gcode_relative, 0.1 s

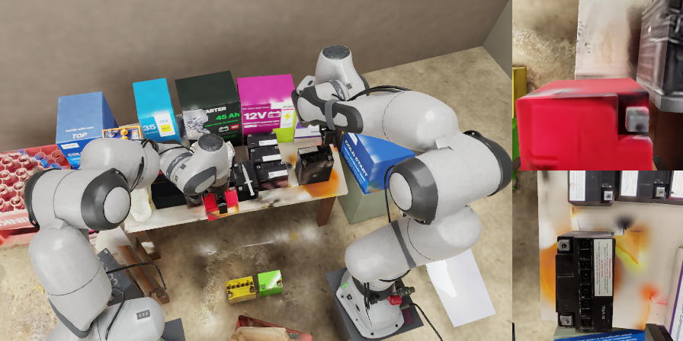R 446 -346 591, 0 -1 -100, 100 -9 0, 88. L 408 12 397, 0 1 -100, 100 -2 0, 84. Camera -267 81 1669, 51 -15 -85, -29 -96 0

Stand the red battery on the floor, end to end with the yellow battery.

T2 G91 G1 X0.7 Y-0.2 Z0.5 A0.1 B-0.1 C0.2 S43.0
